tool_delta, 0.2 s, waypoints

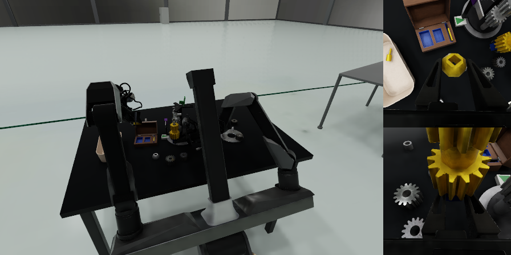R -84 603 846, -95 30 -2, -3 -2 100, 22. L -261 479 818, 25 73 63, 96 -13 -23, 34. Camera 680, 0 53 85, 100 0 0

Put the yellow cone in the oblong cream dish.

R500500500500500500478 L484472504507492493489
